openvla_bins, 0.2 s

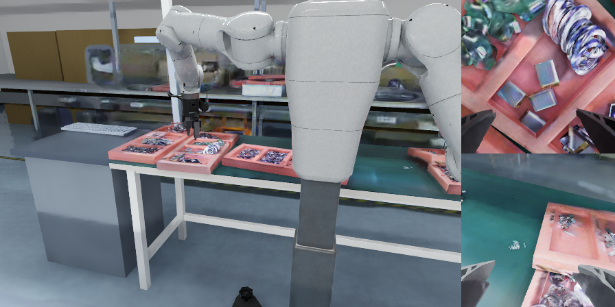R 753 -57 1081, -5 32 95, 100 -3 7, 79. L -169 -79 1378, 0 95 32, 43 29 -85, 79. Camera 464, 0 -95 -32

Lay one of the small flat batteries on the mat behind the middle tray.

128 128 128 128 128 128 255 127 137 128 128 111 122 144
